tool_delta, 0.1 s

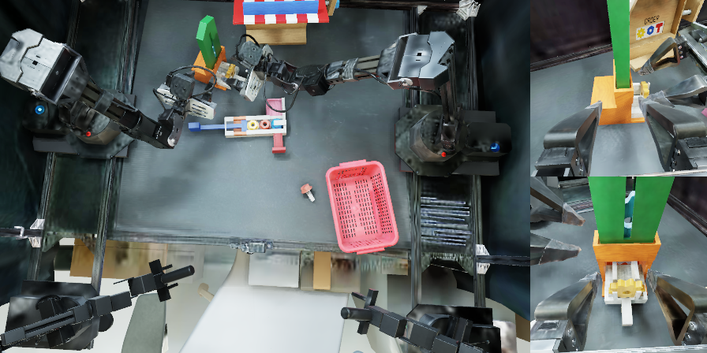R -101 969 477, -85 40 34, 37 -1 93, 58. L -171 943 440, 33 32 89, 93 3 -36, 45. Camera 1048, 0 98 18, 100 0 0

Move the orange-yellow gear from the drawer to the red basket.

R500503503499500501501 L505502498498501499501
